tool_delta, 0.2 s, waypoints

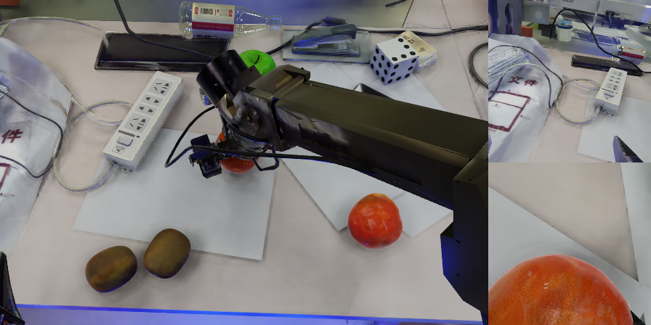R -8 566 365, -14 92 36, 92 -1 39, 74. L -308 440 138, -5 12 99, 99 -10 6, 84. Camera 602, 0 85 52, 100 0 0

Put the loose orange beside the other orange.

R499496478500502499482 L500500500
